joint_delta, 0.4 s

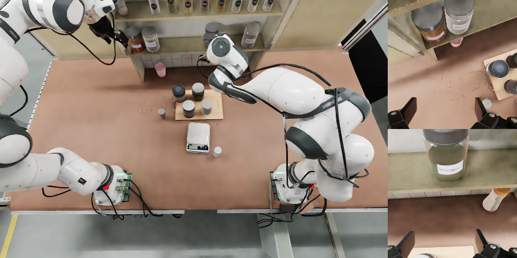R joints 82 27 -48 -101 -8 148 50, 615 -79 311, 61 -1 -79, -1 -100 0, 84. L joints -32 -10 15 -106 2 111 2, 557 375 475, 24 -9 -97, -34 -94 0, 84. Camera -92 24 1048, 36 1 -93, -1 -100 -1

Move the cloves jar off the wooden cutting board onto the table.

R432499620537687272481501 L500500500500500500500501
